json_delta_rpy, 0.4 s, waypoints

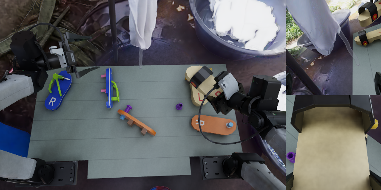R 272 -283 248, 60 36 -71, 62 -77 14, 70. L 386 153 339, 27 -96 -12, -86 -19 -48, 98. Camera 55 3 883, 31 -3 -95, -3 -100 2

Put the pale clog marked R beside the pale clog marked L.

{"right": {"position": {"x": 22.3, "y": -97.9, "z": -45.8}, "rotation": {"roll": 4.4, "pitch": 1.3, "yaw": -26.2}, "grip": 0.30}, "left": {"position": {"x": -0.1, "y": 0.0, "z": 0.2}, "grip": 1.00}}
